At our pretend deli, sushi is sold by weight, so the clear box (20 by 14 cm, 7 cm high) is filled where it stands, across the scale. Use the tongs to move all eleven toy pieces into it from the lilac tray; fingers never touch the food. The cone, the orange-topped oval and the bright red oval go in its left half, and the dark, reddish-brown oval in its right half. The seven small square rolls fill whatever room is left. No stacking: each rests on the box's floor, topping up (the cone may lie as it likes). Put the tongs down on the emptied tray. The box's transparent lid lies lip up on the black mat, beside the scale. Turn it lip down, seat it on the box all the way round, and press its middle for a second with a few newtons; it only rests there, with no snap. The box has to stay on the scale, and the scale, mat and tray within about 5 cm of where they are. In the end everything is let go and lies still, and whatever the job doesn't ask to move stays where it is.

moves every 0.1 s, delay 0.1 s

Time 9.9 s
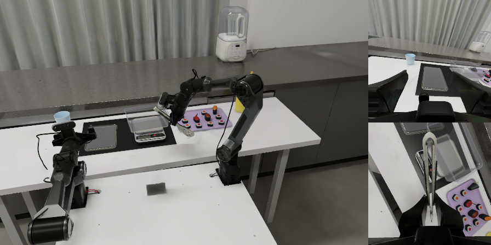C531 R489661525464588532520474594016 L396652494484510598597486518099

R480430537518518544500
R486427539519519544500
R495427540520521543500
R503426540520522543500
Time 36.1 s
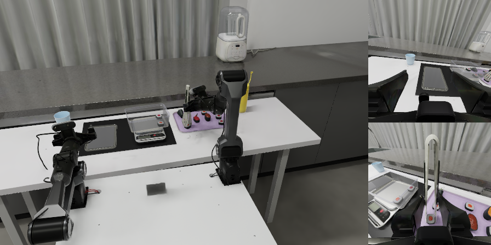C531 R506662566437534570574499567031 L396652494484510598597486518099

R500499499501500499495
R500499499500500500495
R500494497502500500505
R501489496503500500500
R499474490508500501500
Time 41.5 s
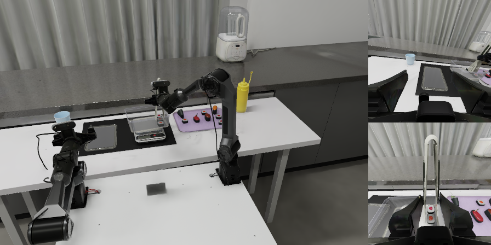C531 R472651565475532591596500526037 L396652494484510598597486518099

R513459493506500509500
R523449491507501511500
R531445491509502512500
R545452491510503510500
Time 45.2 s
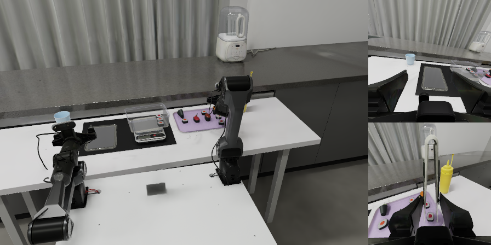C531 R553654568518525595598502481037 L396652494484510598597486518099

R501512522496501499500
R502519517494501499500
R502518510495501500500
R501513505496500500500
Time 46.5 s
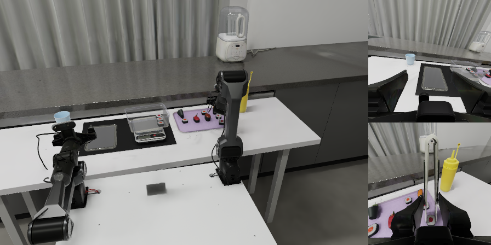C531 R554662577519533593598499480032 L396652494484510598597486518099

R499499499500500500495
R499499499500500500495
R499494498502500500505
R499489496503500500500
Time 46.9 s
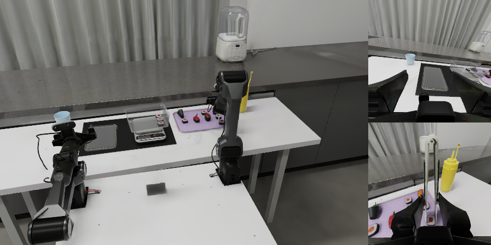C531 R554661577519532593598499480031 L396652494484510598597486518099

R495476490507498501500
R491466484510497501500
R476461477512493502500
R464461475512490502500
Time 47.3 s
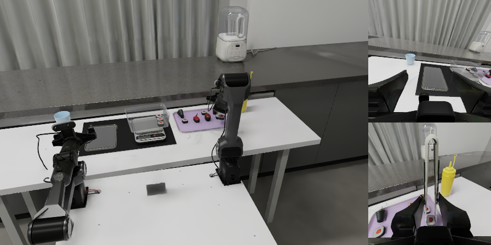C531 R552652574517524596598502482031 L396652494484510598597486518099

R452467474510487502500
R448472475508486502500
R442479476506486503500
R439483478504485503500
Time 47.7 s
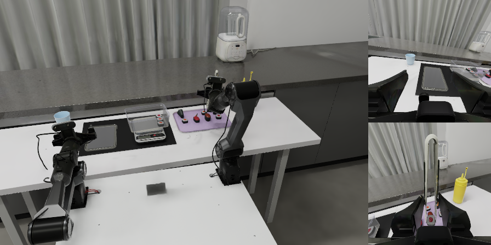C531 R536639566501511599600507498031 L396652494484510598597486518099

R435486480501486503500
R432487483499486502500
R429487486498487502500
R427489487496487501500
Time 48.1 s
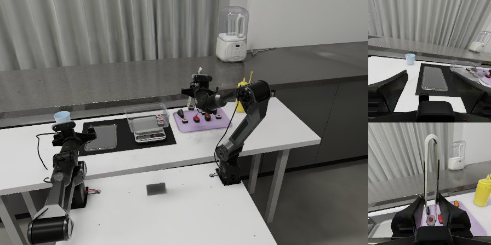C531 R513632559483508598598513516031 L396652494484510598597486518099

R424496489495488498500
R421500490494488496500
R420507490494489495500
R420511489495488494500
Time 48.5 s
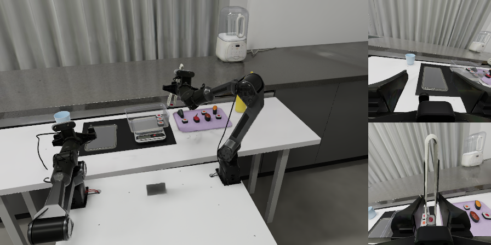C531 R490629555472513595595518526031 L396652494484510598597486518099

R431521490496489491500
R441529492497490489500
R458535495497492488500
R470537498497494488500
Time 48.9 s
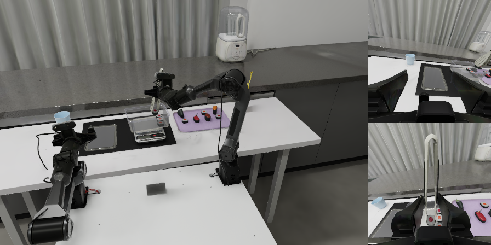C531 R471635552466521592594514532031 L396652494484510598597486518099

R481529499498495491500
R485521498499495493500
R488511498501495495500
R489506497501495496500
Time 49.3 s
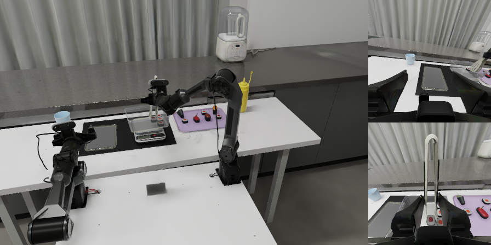C531 R467644553467527591594507532031 L396652494484510598597486518099

R490502497501495497500
R491500497502495498500
R491501497502495498500
R491501497502495498500
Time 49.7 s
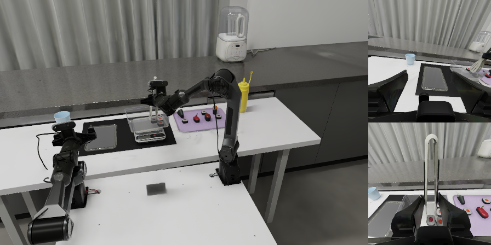C531 R467645553468527591595506532031 L396652494484510598597486518099

R492501497501495498500
R494501497500496499500
R496502498
hold
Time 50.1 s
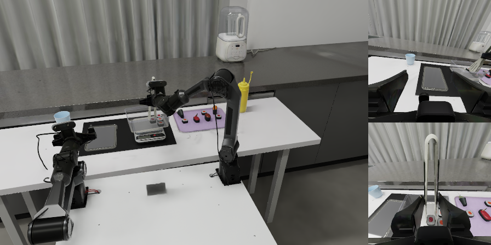C531 R465645552464527590593504536031 L396652494484510598597486518099

hold
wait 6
R499505501500500499500
R498510502499501497500
R496518503499501495500
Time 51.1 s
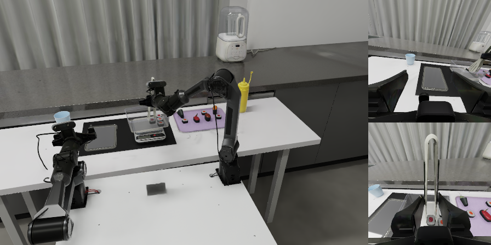C531 R465646552464528589593504537031 L396652494484510598597486518099

R494522503498500494500
R496515503499501496500
R498505502
R499502502500501500514
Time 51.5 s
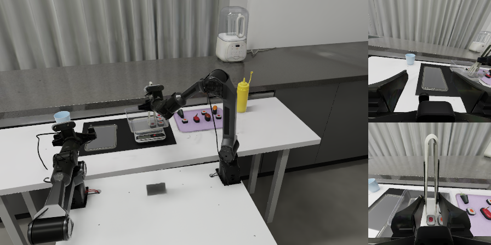C531 R463652553465531588593500537031 L396652494484510598597486518099

R500501502500501500505
hold
R500498501
R500497501
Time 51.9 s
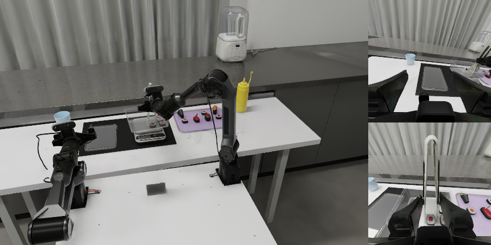C531 R463653553465532588593499537037 L396652494484510598597486518099

R501497501
R501497501
R502493500501500501500
R504487499501500503500
R508473498503500506500
R512461496504500509500
R520452496505501512500
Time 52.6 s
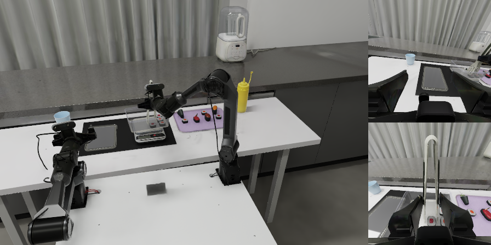C531 R463649553465530589593501537037 L396652494484510598597486518099

R526449496506501512500
R538454500509500511500
R547461504512499509500
R555479510515497504500
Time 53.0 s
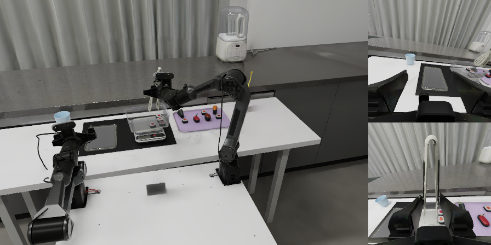C531 R473631552462516591592514536037 L396652494484510598597486518099

R556494513515495499500
R553514518510495493500
R549526523505496490500
R542538528498499489500
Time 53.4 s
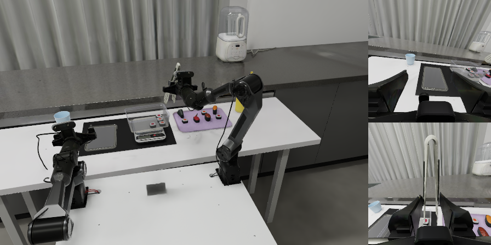C531 R492628558459502591591508540037 L396652494484510598597486518099

R537544530493502490500
R528550531489504492500
R523555530487506493500
R516546523489506496500
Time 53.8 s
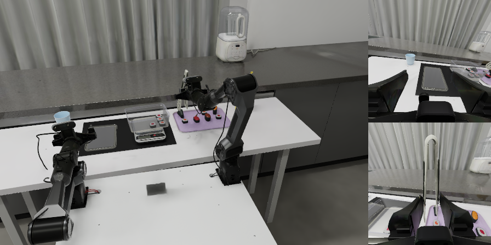C531 R503642566460515590591498541037 L396652494484510598597486518099

R512533518492506499500
R508514512497505502500
R507503509500505503500
R507497507501504503500
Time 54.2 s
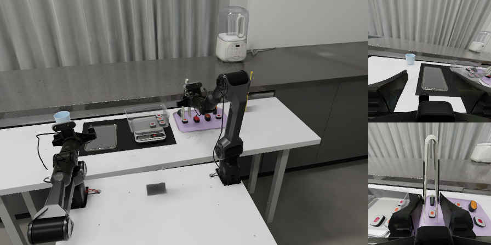C531 R505654570463526589592497539037 L396652494484510598597486518099

R507494507502504503500
R507494507502504504500
R507495506502504504500
R506495505501504504500
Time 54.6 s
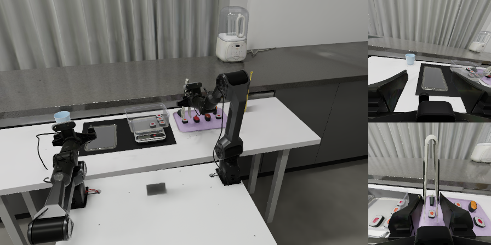C531 R505654570463526589592497539037 L396652494484510598597486518099

R504496504501503503500
R503498502
R501499501
hold
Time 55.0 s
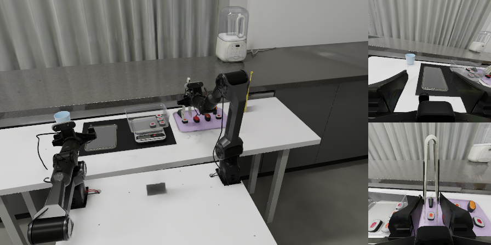C531 R507653571465524591593500536037 L396652494484510598597486518099

hold
hold
R498502504
R497503509
R495507516499501499500
